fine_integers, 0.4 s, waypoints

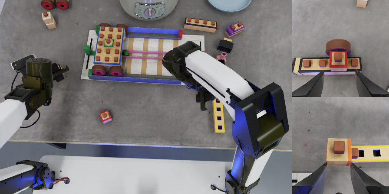R 291 -233 80, 0 -61 -79, -100 3 -2, 31. L 338 331 93, 63 35 -69, 49 -87 1, 40. Camera -2 -28 795, 35 2 -94, 3 -100 -1
29125,-23325,7987,18121,-18833,6400,3057,33847,33067,9276,-26381,-6951,-11310,4021

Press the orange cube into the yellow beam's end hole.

28018,-24210,7145,17912,-17890,6863,0,33563,33232,8987,-26351,-6926,-11034,3969
